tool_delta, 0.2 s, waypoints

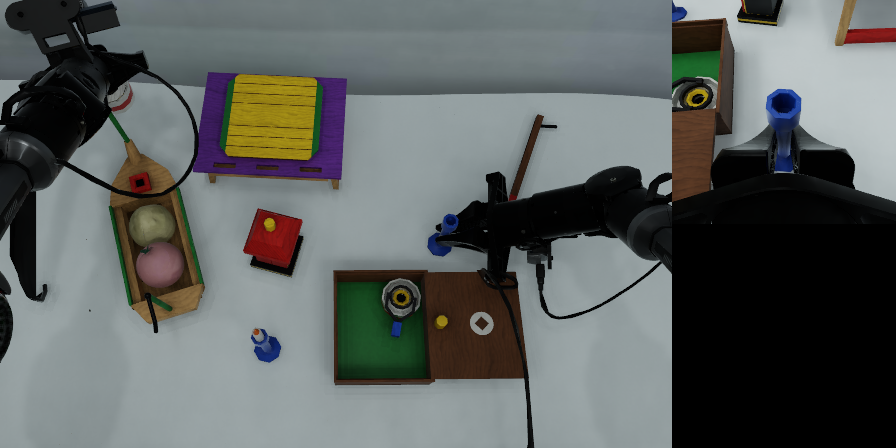R 153 748 272, -76 64 8, 10 0 99, 11. L -312 627 464, -24 64 73, -95 0 -31, 10. Camera 791, 0 93 36, 100 0 0

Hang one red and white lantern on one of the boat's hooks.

R500500500501500500489 L501500500500501500490
